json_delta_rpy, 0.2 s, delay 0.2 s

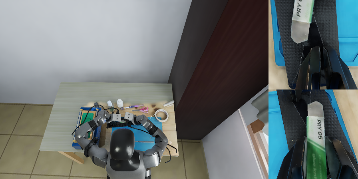R 290 25 14, 13 76 -63, 98 -17 0, 21. L 274 98 16, -1 -37 -93, -100 2 1, 4. Camera -157 -50 1129, 55 1 -84, 1 -100 0

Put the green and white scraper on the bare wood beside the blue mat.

{"right": {"position": {"x": -6.2, "y": -16.6, "z": 12.7}, "rotation": {"roll": -0.3, "pitch": 0.4, "yaw": -3.6}, "grip": 0.13}, "left": {"position": {"x": 0.2, "y": -1.3, "z": 9.0}, "rotation": {"roll": -0.1, "pitch": -0.1, "yaw": -0.1}}}
